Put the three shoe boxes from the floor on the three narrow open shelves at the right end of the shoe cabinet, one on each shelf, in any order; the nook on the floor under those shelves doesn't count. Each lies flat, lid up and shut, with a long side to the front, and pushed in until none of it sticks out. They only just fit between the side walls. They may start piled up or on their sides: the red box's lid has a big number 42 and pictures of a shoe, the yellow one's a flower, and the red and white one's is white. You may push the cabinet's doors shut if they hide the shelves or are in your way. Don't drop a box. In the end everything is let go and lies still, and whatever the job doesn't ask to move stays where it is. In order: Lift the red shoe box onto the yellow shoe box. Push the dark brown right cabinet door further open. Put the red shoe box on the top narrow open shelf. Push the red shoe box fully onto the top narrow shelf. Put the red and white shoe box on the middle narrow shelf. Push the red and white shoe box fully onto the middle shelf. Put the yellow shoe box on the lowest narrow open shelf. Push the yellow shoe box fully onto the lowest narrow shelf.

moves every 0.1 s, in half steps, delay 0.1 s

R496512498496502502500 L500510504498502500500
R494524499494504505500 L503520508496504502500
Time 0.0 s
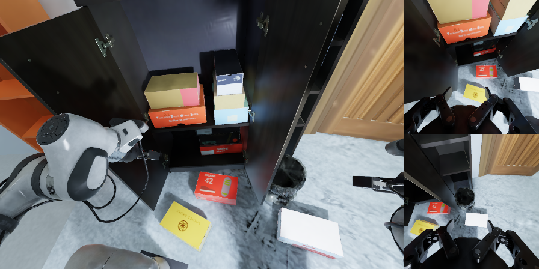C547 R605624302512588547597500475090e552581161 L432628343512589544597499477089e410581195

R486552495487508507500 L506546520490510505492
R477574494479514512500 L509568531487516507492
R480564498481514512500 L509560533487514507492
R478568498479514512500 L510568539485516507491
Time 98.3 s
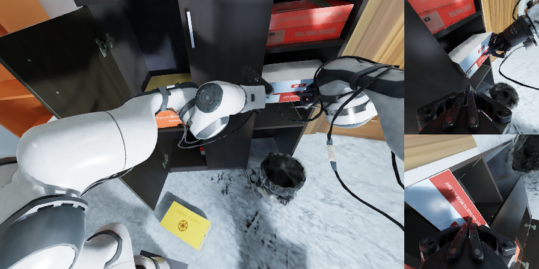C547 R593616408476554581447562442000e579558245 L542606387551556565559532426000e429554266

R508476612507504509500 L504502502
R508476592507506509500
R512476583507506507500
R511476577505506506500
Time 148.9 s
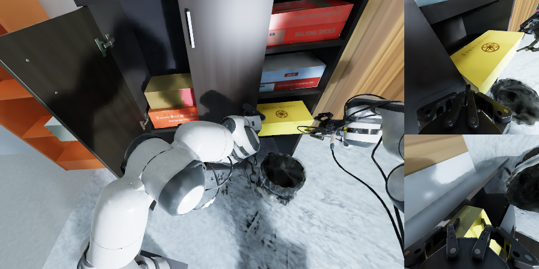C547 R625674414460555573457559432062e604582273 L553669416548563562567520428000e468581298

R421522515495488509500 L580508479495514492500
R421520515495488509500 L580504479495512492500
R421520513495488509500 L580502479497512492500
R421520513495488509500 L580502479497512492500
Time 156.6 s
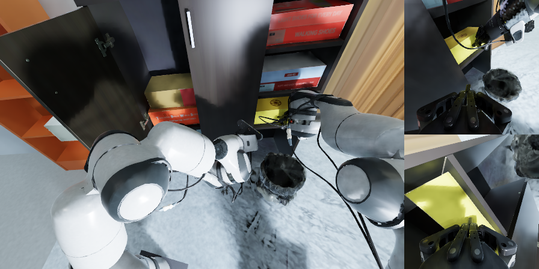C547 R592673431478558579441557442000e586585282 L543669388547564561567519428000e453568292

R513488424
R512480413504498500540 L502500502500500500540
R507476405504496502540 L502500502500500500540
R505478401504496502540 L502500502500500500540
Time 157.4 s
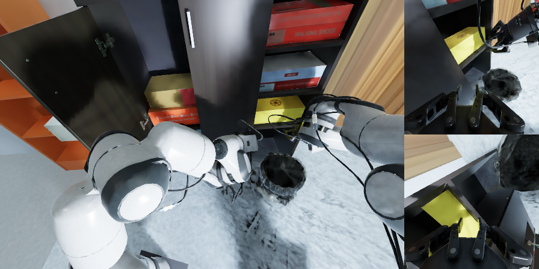C547 R598674412480558579440556443051e588574271 L543669388547564561567519428049e453568292

R495482448504496502532 L500500502500500500534
R498480456506496501519 L502500502500500500521
R497480462506496499506 L502498502500500500508
R497480466506498499500 L502498502
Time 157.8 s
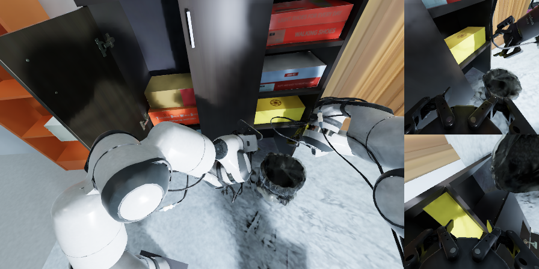C547 R599674406479559578440555442089e588571267 L543670388547564561567519428089e453568292

R497480468506498499500 L500500500
R495480470506498501500
R495478472508498501500
R496478478508498501500 Le505498491
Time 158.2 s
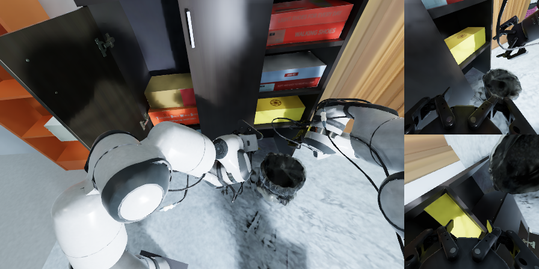C547 R599674403479559578440555442090e588570266 L543669389547564561567519428090e453568292

R496478482508498499500 Le505498491
R497480486506498499500
R495480490506498499500
R495480490506498499500 L500496496
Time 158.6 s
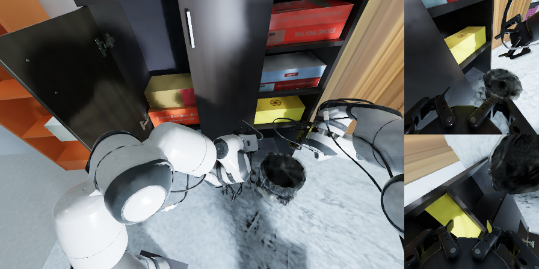C547 R599674401479559578440555442090e587569264 L543670389547564561567519428090e454569292

R495480490506498499500 L498498498
R495482492506498499500 L496498496
R497486492 L496498496
R498494496 L496498496
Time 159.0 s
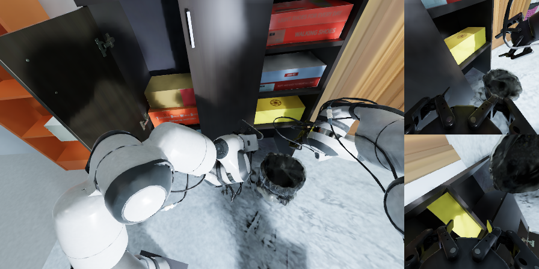C547 R599672401479557579441557443090e587568263 L543670389547564561567519428090e454569292

L497498494
L498498496
R498504504
R500502504
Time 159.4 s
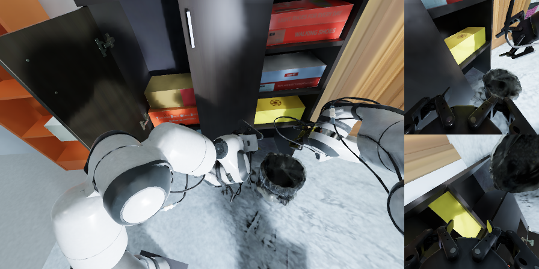C547 R598671400478557579441557443090e587567262 L543669389547564561567519428090e454568291

R500502504
R502502504
R502502504
R502502504
R502502504
R502502504
R502502504
R502502504
R502502504
R502502504
R500502504
R500502504
R500502504
R500502504
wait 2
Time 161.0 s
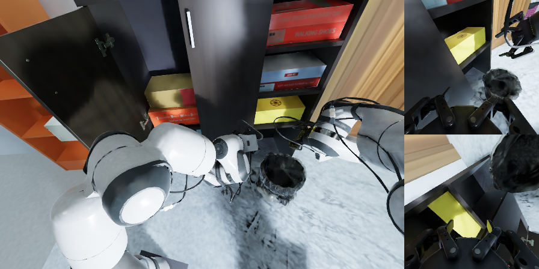C547 R598671400478557579441557443090e587567262 L543669388547564561567519428090e453568291

hold
hold
hold
hold
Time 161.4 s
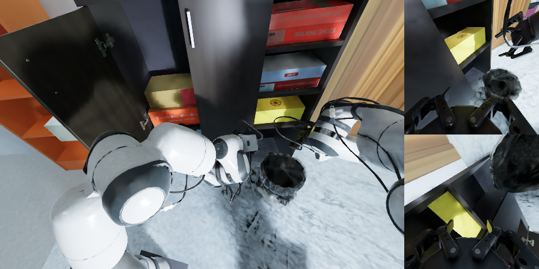C547 R599671400478557580441557443090e587568262 L543669388547564561567519428090e453568291

hold
hold
hold
hold
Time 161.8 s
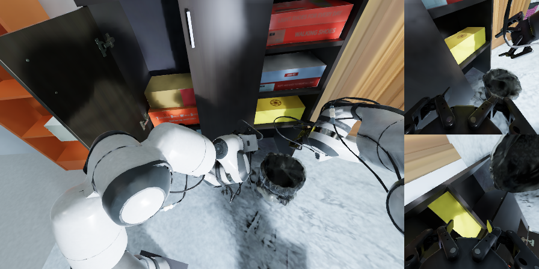C547 R599671400478557580441557443090e587568262 L543669388547564561567519428090e453568291

done
